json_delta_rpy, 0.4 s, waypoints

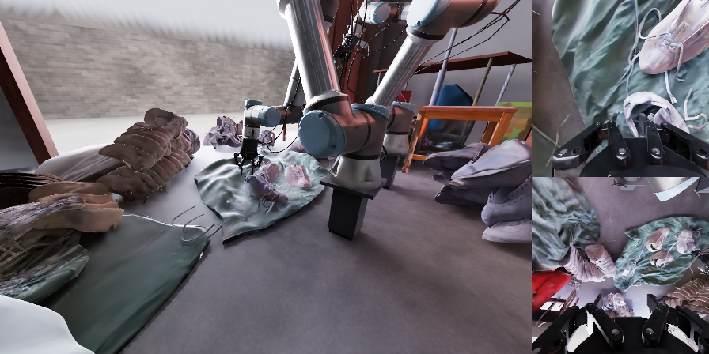R 377 -323 614, 47 3 -88, -1 100 3, 87. L 467 323 130, 6 13 -99, -58 -80 -14, 47. Camera -170 880 449, 63 -68 -38, -74 -67 -1

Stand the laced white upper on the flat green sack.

{"left": {"position": {"x": 1.6, "y": 8.5, "z": -47.4}, "rotation": {"roll": -1.5, "pitch": -1.4, "yaw": -0.1}, "grip": 0.43}}
